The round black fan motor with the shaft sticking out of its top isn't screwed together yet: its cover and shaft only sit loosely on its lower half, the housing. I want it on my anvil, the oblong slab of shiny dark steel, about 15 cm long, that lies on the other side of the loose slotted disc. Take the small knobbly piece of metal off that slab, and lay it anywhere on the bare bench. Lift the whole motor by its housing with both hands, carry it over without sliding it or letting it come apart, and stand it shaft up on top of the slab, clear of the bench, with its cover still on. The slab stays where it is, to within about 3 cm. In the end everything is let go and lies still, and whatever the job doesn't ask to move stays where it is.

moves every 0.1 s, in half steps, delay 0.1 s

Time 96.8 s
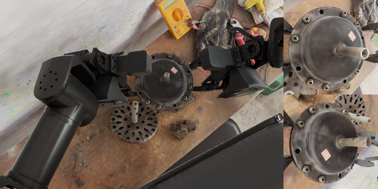C580 R534738309436576489483499599048e629639289 L497738305548588499501498400048e446663227

R467474494499498511500 L531482506504504493500
R467476494499498511500 L530482507504504493500
R466480495499496511500 L536486506504504493500
R465486497500496513500 L540490506505506496500
R469494499501496512500 L544496508504506493500
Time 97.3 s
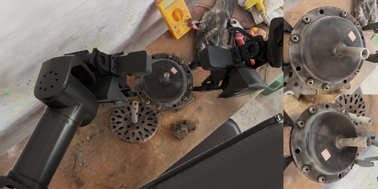C580 R534739309435575488482499598048e629640289 L496739305547588499501499400048e447663227

R471500498499496511500 L546498507502504492500
R470496497499498511500 L543494505502504492500
R467494498499498511500 L542492507503504490500
R463488496499498511500 L539490508505504491500
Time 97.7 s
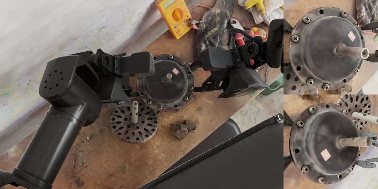C580 R535743309436575487481500598048e627642289 L498742305547588499501498400048e448663228

R463482496499498511500 L538488505502504492500e501494512
R465480497501498512500 L538486505502504492500e500492513
R463480496501498512500 L534486505504506493500
R462478495501498512500 L530486503504504493500
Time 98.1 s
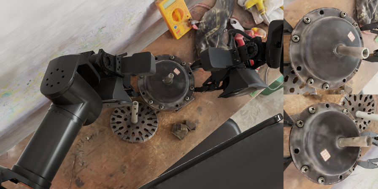C580 R535745309436576487481500598048e627644288 L498742305547588499501498400048e448662229

R463476493499498511500 L531486501502504492500
R463476493499498511500 L531486501502504492500
R463476493499498511500 L531486501502504492500
R463476493501498512500 L531486501502504492500
R464476494501500512500 L533484502502504492500
R464476494499498511500 L533484502502504492500
R464476494499498511500 L531484501502504492500
